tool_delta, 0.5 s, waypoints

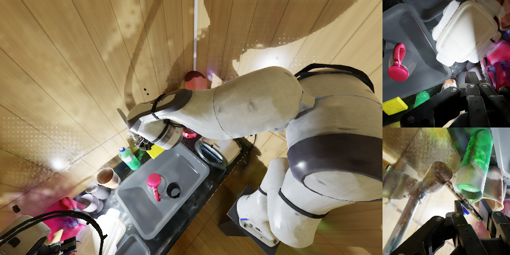R -267 582 349, -71 71 -1, 34 32 -89, 27. L -350 516 -25, -7 98 20, -94 0 -35, 0. Camera 921, 0 79 61, 100 0 0

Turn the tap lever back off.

R510450471502499549499 L500500500500500500501
